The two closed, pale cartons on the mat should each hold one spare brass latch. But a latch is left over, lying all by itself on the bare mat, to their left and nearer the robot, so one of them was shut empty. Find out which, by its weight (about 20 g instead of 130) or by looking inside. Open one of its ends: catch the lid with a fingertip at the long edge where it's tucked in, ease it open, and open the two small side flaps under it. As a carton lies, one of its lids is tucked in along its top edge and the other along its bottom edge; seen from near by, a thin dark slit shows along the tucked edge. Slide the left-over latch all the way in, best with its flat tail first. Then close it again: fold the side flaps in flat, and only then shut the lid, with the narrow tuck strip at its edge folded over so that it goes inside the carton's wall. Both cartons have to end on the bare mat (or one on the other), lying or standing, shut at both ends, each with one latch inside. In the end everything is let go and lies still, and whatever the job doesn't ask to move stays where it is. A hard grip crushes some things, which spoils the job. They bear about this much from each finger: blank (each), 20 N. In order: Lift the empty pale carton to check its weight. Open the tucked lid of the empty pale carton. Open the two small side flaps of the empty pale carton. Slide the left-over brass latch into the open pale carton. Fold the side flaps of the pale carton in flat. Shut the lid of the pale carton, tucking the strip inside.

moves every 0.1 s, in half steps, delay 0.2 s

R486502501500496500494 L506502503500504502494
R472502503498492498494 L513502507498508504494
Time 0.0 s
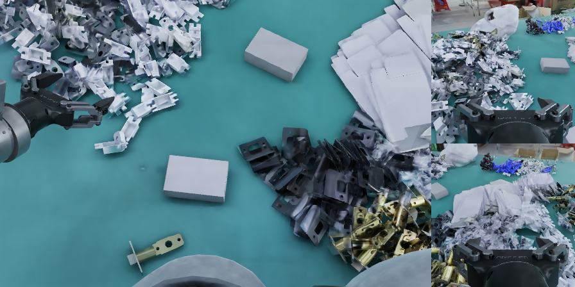C566 R641679319483559579598502520102e625636175 L447678362538558572589499454102e434640221

R446504505498484496488e542476498 L522504514497514508488
R428504507498480496490e554472501 L528504519497520510491e451456535
R434506503496482498493 L526504515499518508494e455454529
R436506504496482496500 L521510512497516510500
R430506505495480494500 L527514513495518511500
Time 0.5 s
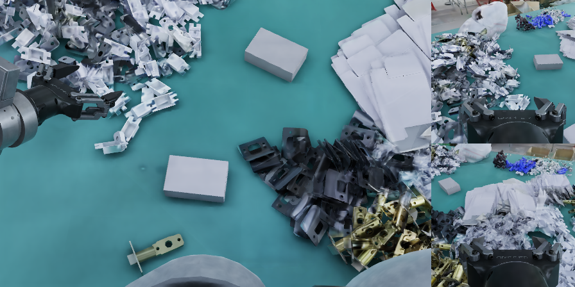C566 R631680320476561576595500530089e632633175 L452678366542561567583504444090e428635226

R422504508498478496500e559490522 L530506521497522512500
R448502505500486498500e550486517 L519504512499514508500e471462533
R446504503498486498500 L519504512497512506500e471458535
R434506505496482496500 L525510513495518511500
R422502508498478496500 L530506521497522512500
